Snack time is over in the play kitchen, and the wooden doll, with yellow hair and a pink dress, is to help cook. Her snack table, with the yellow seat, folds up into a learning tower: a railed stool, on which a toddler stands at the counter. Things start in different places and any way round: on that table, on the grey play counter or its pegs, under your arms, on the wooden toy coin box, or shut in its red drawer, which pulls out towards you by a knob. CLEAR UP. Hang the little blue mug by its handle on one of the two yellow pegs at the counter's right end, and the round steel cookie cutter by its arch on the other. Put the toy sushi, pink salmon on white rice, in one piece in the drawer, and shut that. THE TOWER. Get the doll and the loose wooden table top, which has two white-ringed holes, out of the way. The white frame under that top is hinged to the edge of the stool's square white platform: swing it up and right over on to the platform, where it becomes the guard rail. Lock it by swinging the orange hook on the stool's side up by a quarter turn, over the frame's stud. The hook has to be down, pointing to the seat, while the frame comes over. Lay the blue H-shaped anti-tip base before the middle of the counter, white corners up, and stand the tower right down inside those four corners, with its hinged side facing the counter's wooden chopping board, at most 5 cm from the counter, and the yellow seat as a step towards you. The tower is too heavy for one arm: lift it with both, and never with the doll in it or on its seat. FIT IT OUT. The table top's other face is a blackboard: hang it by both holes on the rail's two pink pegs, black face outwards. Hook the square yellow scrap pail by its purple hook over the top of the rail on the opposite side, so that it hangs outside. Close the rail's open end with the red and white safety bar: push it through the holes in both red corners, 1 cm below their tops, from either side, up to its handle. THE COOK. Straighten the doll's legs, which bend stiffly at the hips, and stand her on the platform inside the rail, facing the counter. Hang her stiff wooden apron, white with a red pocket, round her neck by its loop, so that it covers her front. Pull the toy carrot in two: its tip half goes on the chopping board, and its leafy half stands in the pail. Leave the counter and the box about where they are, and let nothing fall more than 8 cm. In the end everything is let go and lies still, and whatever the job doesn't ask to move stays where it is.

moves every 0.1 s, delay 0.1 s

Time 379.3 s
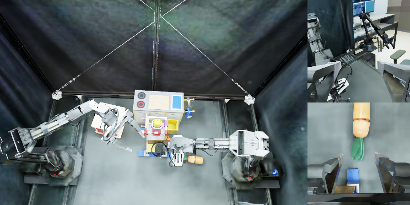C564 R539795319526597499493501400056 L485710308578514438563490577061

R500512497 L497488493500501497500
R500511498 L497488494501501497500
R500510498 L497488494501501497500
R500510498500503501500 L497488493501502497500
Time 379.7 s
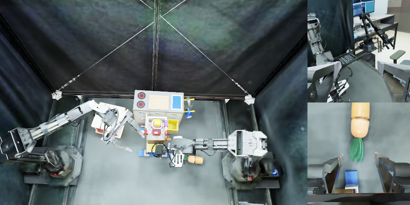C564 R539798319525597499493500400056 L485710308578514438563491577061

R500508498 L497488494501501497500
R500505499 L497488494501501497500
R499503498 L498488494
R499503499 L497488494500501497500
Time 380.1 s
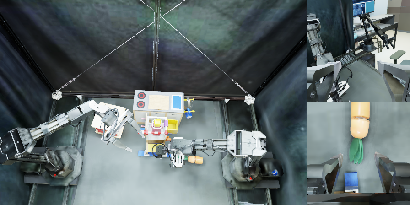C564 R539800319525597499492501400056 L485710308578514438563490577061

R499503499 L497488494
R499502499 L497488494501501497500
L497488494501501497500
L497488494501501497500
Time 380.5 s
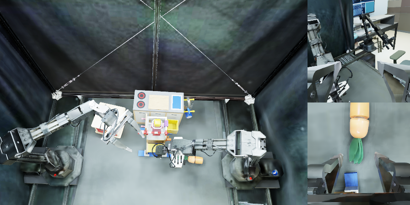C564 R539800319525597498491501400056 L485710308578514438563491577061

L497488494501502497500
L498489494501501497500
L498488494
L498488494
L497488494501502497500
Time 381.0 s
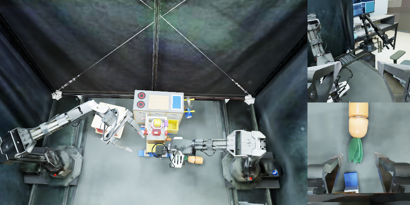C564 R539800318524597498490500400056 L485710308578514439563491577061

L497488494501502497500
L497489493
L498489495
L498488495501501497500
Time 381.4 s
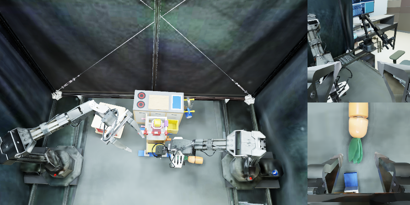C564 R539801318524597498490500400056 L485710308577514438563491577061

R502506500 L498488495
R503510500 L498489495
R503513500 L498488495
R501508500 L498488495
R503507500 L498489494
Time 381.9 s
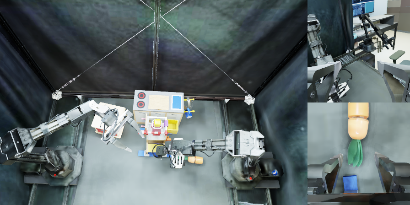C564 R540804318524597498490500400056 L485710308577514438563491577061

R502507501 L498488495501501497500
R502508501 L498489495
R503508501 L499489495
R502508500 L499489495
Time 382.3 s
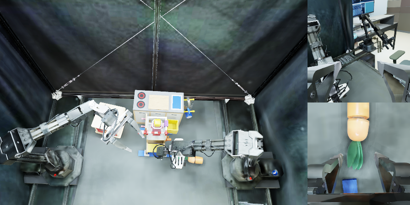C564 R541806318524597498490500400056 L485710308577514438563490577061

R501506501 L499490496
R500503500 L499492497
L499492497
R500500501500501500460 L499491497
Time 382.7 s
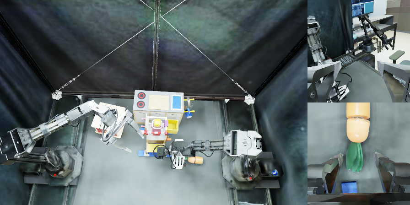C564 R541808318524597498490500400056 L485709307577514438564490577061

R500500500500501500460 L499492497
R501500501500500500460 L499492497
R500500500500500500474 L499491497
R501500500500500500474 L499492497
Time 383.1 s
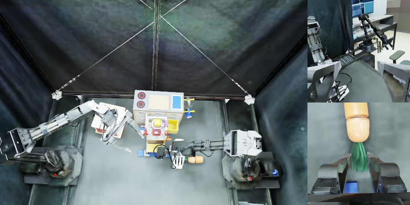C564 R541808318524597498489500401027 L485709307577514438564490577061

R501500500500500500474 L499492497
L499492497
L499492498
L499492498
L499492497
L499492498
L500494498
L499494497
